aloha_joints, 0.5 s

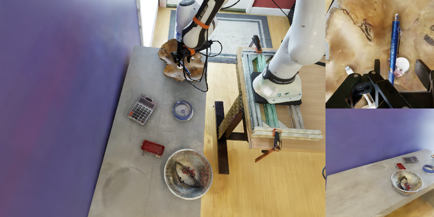R joints -21 21 1 -144 10 161 30, 407 -145 51, -6 9 -99, 86 52 0, 57. Camera 470 595 937, 3 -46 -89, -100 -7 0
[-0.361, 0.367, 0.012, -2.516, 0.169, 2.815, 0.531, 0.65]

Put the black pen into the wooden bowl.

[-0.324, 0.049, -0.002, -2.548, 0.094, 2.545, 0.645, 0.68]
